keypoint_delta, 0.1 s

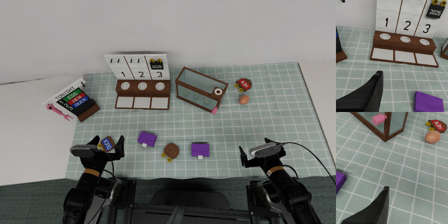R 269 720 157, -14 61 78, 95 -13 27, 100. L -284 637 174, 13 39 91, 99 -15 -7, 100. Camera 850, -9 91 40, 100 9 0

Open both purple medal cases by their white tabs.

R482492515508546438482525489 L506481513509546470509521492
